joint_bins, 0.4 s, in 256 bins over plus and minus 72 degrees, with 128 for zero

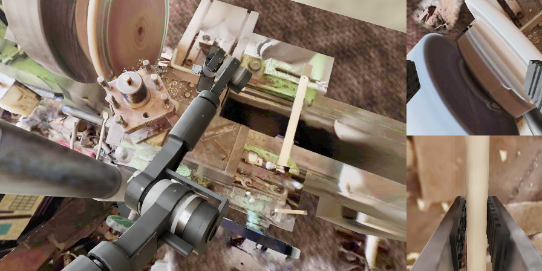R joints -40 108 53 -33 36 64 -107, 586 110 88, 12 42 -90, 67 64 39, 15. L joints 124 -99 -63 -89 -24 -63 -152, 472 399 487, 2 1 -100, 2 -100 -1, 80. Camera 381 -296 771, 13 28 -95, 90 -43 0

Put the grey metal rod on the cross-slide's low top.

128 128 128 129 127 128 128 88 128 128 128 128 128 128 128 255
